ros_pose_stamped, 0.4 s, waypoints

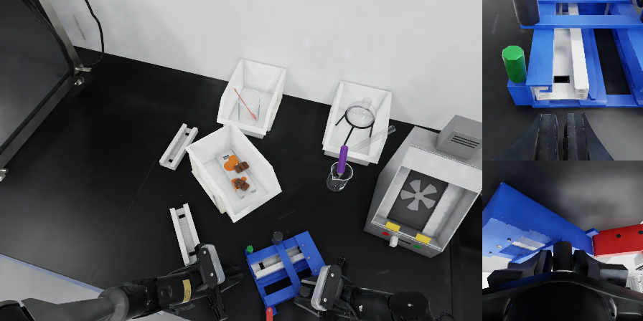R 334 -101 67, 7 71 -70, -100 10 -1, 22. L 333 52 37, 54 -67 -52, -78 -62 -1, 3. Camera 171 -8 790, 51 16 -84, 30 -95 1
right_pose: {position: {x: 0.3342, y: -0.1009, z: 0.0667}, orientation: {x: -0.620, y: 0.681, z: 0.260, w: 0.290}}
right_gripper: {position: 0.0220}
left_pose: {position: {x: 0.3334, y: 0.0521, z: 0.0371}, orientation: {x: 0.784, y: -0.381, z: 0.444, w: 0.209}}
left_gripper: {position: 0.0026}

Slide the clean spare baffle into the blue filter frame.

right_pose: {position: {x: 0.3361, y: -0.1029, z: 0.0667}, orientation: {x: -0.616, y: 0.686, z: 0.256, w: 0.291}}
right_gripper: {position: 0.0000}
left_pose: {position: {x: 0.3483, y: 0.0979, z: 0.0663}, orientation: {x: 0.802, y: -0.343, z: 0.451, w: 0.188}}
left_gripper: {position: 0.0652}
